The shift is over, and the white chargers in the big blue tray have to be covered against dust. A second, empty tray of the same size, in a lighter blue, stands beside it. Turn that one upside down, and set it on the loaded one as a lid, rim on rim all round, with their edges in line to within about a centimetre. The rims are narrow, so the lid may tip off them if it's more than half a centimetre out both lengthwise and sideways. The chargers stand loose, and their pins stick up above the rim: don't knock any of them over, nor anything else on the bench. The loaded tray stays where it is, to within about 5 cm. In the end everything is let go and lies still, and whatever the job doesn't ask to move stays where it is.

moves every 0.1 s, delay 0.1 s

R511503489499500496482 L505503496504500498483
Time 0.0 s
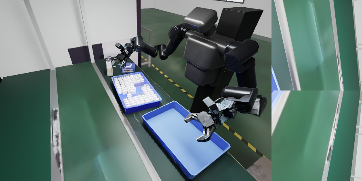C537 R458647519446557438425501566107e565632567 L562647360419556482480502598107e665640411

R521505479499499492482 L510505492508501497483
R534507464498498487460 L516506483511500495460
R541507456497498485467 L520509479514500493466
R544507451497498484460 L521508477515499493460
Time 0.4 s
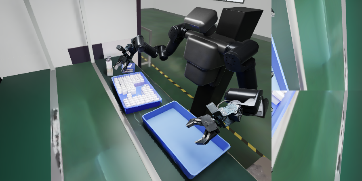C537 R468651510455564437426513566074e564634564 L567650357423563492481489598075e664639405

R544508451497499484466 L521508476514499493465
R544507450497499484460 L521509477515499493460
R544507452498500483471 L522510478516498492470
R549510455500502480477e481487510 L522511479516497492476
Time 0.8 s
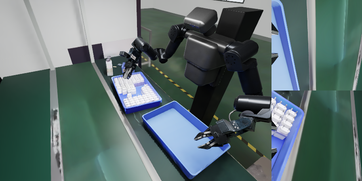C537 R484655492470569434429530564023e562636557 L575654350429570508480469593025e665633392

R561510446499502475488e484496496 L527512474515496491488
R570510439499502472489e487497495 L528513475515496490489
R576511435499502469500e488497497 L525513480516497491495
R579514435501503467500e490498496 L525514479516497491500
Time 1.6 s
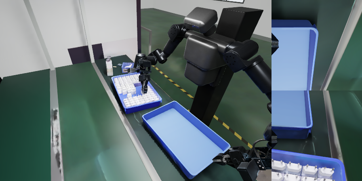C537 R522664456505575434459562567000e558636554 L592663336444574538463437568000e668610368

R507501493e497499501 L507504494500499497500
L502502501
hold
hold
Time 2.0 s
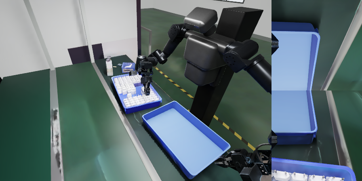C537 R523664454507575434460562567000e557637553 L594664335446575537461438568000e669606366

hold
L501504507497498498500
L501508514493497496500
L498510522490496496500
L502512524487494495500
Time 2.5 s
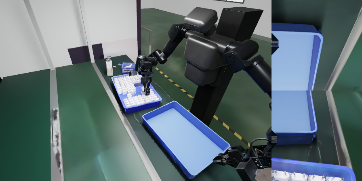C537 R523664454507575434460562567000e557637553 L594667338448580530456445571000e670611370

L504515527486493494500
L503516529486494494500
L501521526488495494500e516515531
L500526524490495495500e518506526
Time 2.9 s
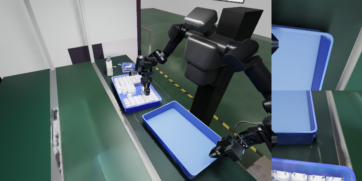C537 R523664454507575434460562567000e557637553 L594673347454588508446465576000e675619382

L503533517493497495500
L501537513496498497500
L502526500498499499500e508492500
L506517494499500499500e510483491
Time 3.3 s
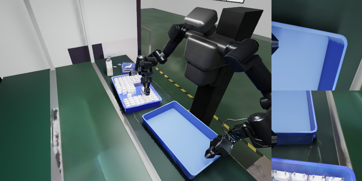C537 R523664454507575434460562567000e557637553 L594685352458591497440475576000e679622389

L515509482498500497500
L516505481
L515501476
L516500475
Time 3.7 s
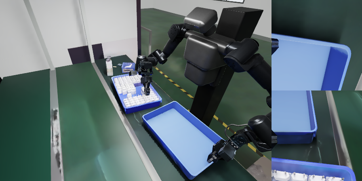C537 R523664454507575434460562567000e557637553 L599688345459591496440476577000e682615385

L515500475
L515501475e503484488
L510493483501500500500e503486490
L507486492
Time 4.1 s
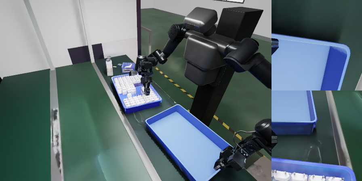C537 R523664454507575434460562567000e557637553 L603687338459591496440476576000e683611381

L501474498503501502500
R501500499 L498467500504502503500
R506503491 L498470490507504504500
R512506482 L499477482510505506500e494466473
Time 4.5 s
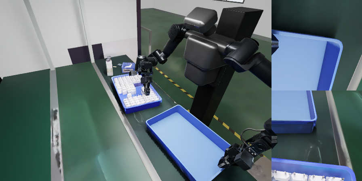C537 R524665453507575435460562567000e558638551 L603676337454589506445467576000e683605376

R519507474 L503487472511505505500e488461467
R521507471 L507495471512505504500
R521507470 L507498471513505504500
R521507471 L506497471513505505500
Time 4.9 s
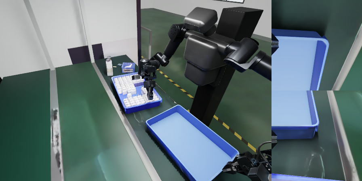C537 R530668443507575435460562567000e561641545 L603671327447581526455447572000e676592365

R517506477 L506499475510504503500
R514505482 L506500480507503501500
R507503490 L504500489504502500500
R504500496e497499502 L505501494
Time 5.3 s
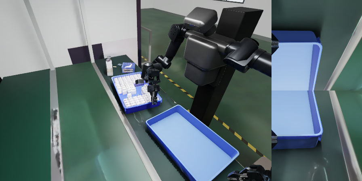C537 R536670436507575434459562567000e564643540 L604670320445575538461437568000e666583356

Re496498504 L502501499
hold
hold
hold
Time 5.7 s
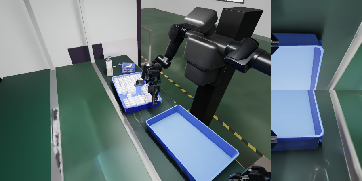C537 R536670435507575434460562567000e563643540 L605670319446575538461437567000e663580355

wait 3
R502513492500499500500 L498512505
R504525485 L495525510500499500500
R507536484 L503532510499498498500
R505523491 L507529509500501496500e508534509
R505526493500499499500e495499500 L507538514502501495500e518562518
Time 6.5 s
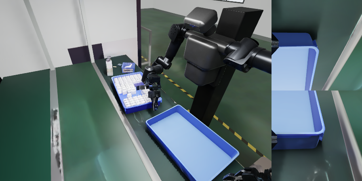C537 R537681431508575435459562567000e564643537 L602678322443574536461438568000e658577353

R504530492e494498501 L500539512e521573522
R505535497 L501547512e520581526
R503528497 L501550514e520584528
R503524497 L501551515e520586530
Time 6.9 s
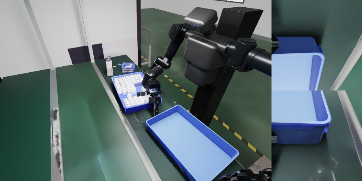C537 R538692428508575434458563566000e563643537 L600685323444575536461438568000e655582352

R502513497 L504543514e524581531
R502504498 L506534512e527573531
L509526510501498499500e529565530
L511519506501497499500e529558528
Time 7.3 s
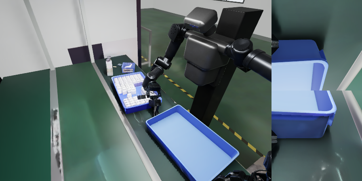C537 R539695427509575434458563566000e563643536 L598692326445575538462438569000e654589353

L511513503501497499500e528550526
L513509500500496499500e525543524
L514506497500496499500e523536521
L513504497500497499500e518529518
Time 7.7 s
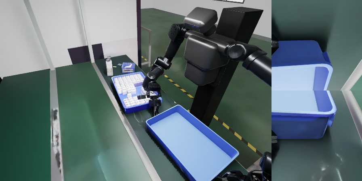C537 R539695427508575434458563566000e564643536 L599695327446575537461438568000e656595356

L507501499e512522513
L502501501e508519511
Le507518510
Le507518510
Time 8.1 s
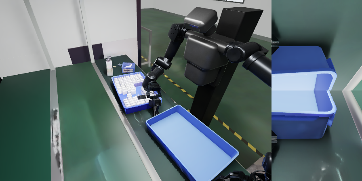C537 R539695427508575434459563566000e564643536 L601695326445575537460438567000e659596357

Le507518510
Le507518510
Le507518510
Le507518510
R503500497 L498500504
R505499493 L495499508
R507498491 L496499509
R507498491 L496499508
R507497493e496499499 L496499508
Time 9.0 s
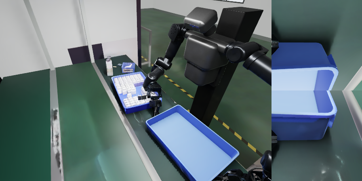C537 R539696426507576435459561567000e564644535 L599695328445576535459439568000e659595357

R508496494e496499501 L496499507
R507482495498498499500 L493485506503501501500
R506469494497499498500 L490471504503502502500
R502452490495499498500 L484455499503503503500e499469492
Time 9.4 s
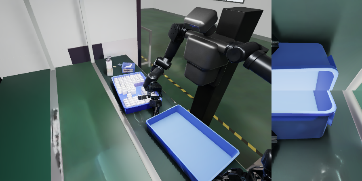C537 R539692426507576436459561568000e563643535 L599691328447577536459439568000e659590356

R501445490495500498500 L483448500504503503500e498467493
R496443487495500499500 L476446495502503504500
R492446487495501500500e483495495 L469447493501504505500
R485449485495501501500e478492494 L461451491501504506500
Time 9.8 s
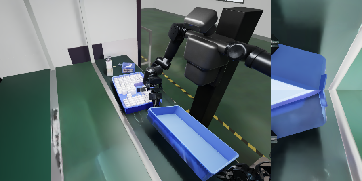C537 R536673423506575434462563568000e560642533 L594673325448576539462438569000e658582353

R483454485496501503500 L455453489501504507500
R481456485496501503500 L452455489501503507500
R482454484495501502500 L452454488500503508500
R483458485494501505500e480490494 L456458490498503511500
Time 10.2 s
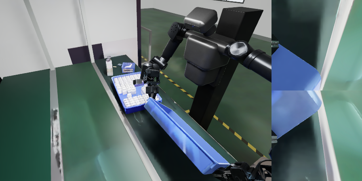C537 R527658420501574432462563568000e552640530 L581658319447575541467438571000e653584352

R486464486492501509500e483491499 L461464493497503513500
R496477490492499512500 L476477499497502515500
R503487494492498513500 L485488504496502517500
R510492495491497512500 L496497507496502514500
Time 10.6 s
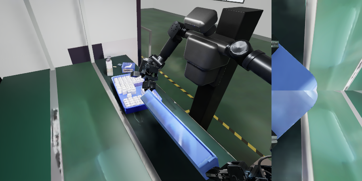C537 R520649417488568427455561565000e548638530 L571648315435567536479439576000e652583352

R511495496491497512500 L498501509496502513500
R511495495491497512500 L498500509496502514500
R511495495492497512500e508502516 L500502509496502513500
R511496496492497512500e508501516 L500502509496502513500
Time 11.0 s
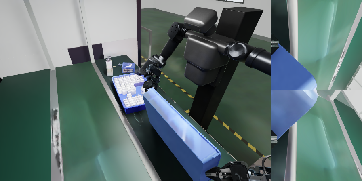C537 R519648416475556421442557559000e552639536 L570646314423556530491444582000e659577353

R511496496492496513500 L499501510495502513500
R512497497492497512500 L499501509495502513500
R512497496492497512500 L499501509496502514500
R512498496493497512500 L498501509496502514500
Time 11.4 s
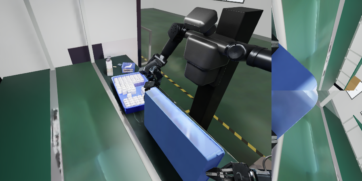C537 R518647416465542416431548553000e555639542 L569646314413543525502452588000e662574354

R512498496493497512500 L497501509495502514500
R513500498493497511500 L499503510496502514500
R516503499493496510500 L502506511496502513500
R525509502494496507500 L510510514497502510500
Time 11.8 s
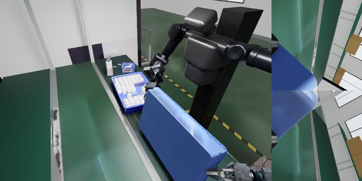C537 R518646416458524413421537548000e560640547 L570645314406525522511463592000e662577354

R532512506496497506500e524503514 L517512518498502508500
R542512510498497502500 L527513522500502504500
R546509514498497498500 L533512526502502501500
R548506515499497497500 L536511528502503500500
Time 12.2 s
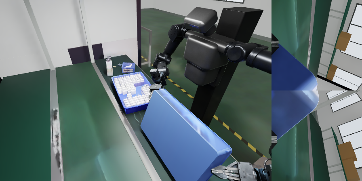C537 R527649420457519412418533547000e567640553 L578648317404519520513467593000e663579355

R549509515500498497500 L536511529502503499500
R545510513502497493500 L533512527504503495500e513489505
R542510511504497489500 L529512525507503491500e515485507
R533507508505497487500e516498508 L519506520508502490500
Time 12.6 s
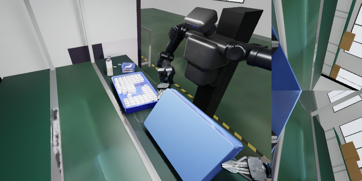C537 R542653427458524413420536548000e574638560 L594653325406525522511463592000e667572356

R529504505504497486500e514500504 L512502516507502490500
R521500503503498488500 L506501515506503492500
R518499502502498490500 L504501514506503493500
R513498500501498494500 L500500513504503497500
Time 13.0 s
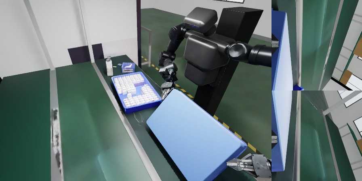C537 R548656430463536414426545551000e577638562 L599655327410537523505455589000e670567358

R510497498499498497500 L497499511502503500500
R508497497 L496499510502502501500
R508497497498498498500 L496499510502502501500
R508497497 L496499510502502501500
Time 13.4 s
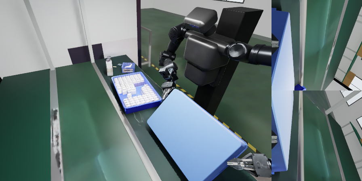C537 R549656430463537415427545551000e578638562 L600655328411538524504455589000e670565358

R508497497 L496500510502502501500
R508497496 L496500510502503501500
R508497496 L496499510502503502500
R508497497 L496499510502503502500
R508497497 L497500510502503501500
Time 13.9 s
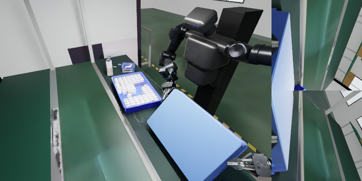C537 R549656430463537415427545551000e578638562 L600655328410538523504455589000e670565358

R508497497 L496500510502502501500
R508497497 L496500510502502501500
R508497497 L496500510502503501500
R508497497 L496500510502503502500
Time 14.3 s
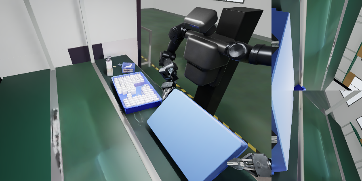C537 R549656430463537415427545551000e578638562 L600655328410538523504455589000e670565358

R508497497 L496499510502503502500
R508497497 L496500510502503501500
R508497496 L497500510502502501500
R508497496 L496500510502502501500
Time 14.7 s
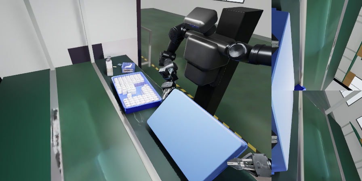C537 R549656430463537415427545551000e578638562 L600655328410538524504455589000e670565358

R508497497 L496500510502503501500
R508497497 L496499510502503501500
R508497497 L496499510502503502500
R508497497 L497499510502503502500
